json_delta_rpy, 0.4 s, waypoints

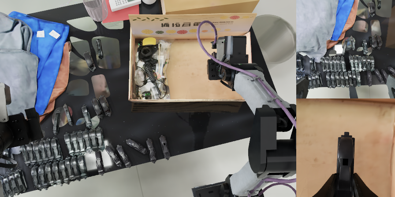R 410 -300 104, 46 -6 -89, -11 -99 1, 18. L 282 275 364, 48 -1 -88, 1 -100 1, 90. Camera 96 5 1005, 27 -6 -96, -21 -98 0

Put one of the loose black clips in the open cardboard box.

{"right": {"position": {"x": 25.9, "y": -16.5, "z": -41.3}, "rotation": {"roll": 0.1, "pitch": -1.6, "yaw": -4.5}, "grip": 0.15}}
